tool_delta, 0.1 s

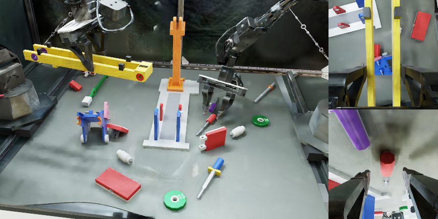R 148 561 803, -27 88 -38, 83 1 -56, 36. L -166 339 707, 23 97 -8, -35 1 -94, 47. Camera 587, 0 56 83, 100 0 0

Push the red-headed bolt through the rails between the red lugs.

R505501508499500501499 L500500500500500500457
